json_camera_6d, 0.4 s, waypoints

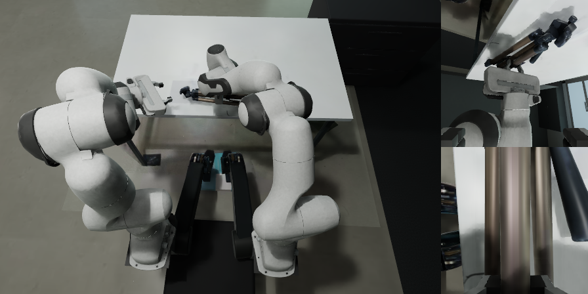R 1 -270 1298, 7 44 89, 5 -90 44, 19. L -232 -229 1085, 83 -28 49, -49 -78 39, 74. Camera 1116, 1 -46 -89
{"right": {"position": [0.001, -0.270, 1.298], "rotation": [-0.996, -0.016, 0.088, 0.054, -0.896, 0.441], "gripper": 0.019}, "left": {"position": [-0.232, -0.229, 1.085], "rotation": [-0.271, 0.565, 0.780, -0.494, -0.777, 0.391], "gripper": 0.074}}

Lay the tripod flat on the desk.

{"right": {"position": [0.002, -0.268, 1.308], "rotation": [-0.995, -0.005, 0.103, 0.050, -0.898, 0.436], "gripper": 0.000}, "left": {"position": [-0.232, -0.229, 1.085], "rotation": [-0.271, 0.564, 0.780, -0.495, -0.777, 0.390], "gripper": 0.077}}
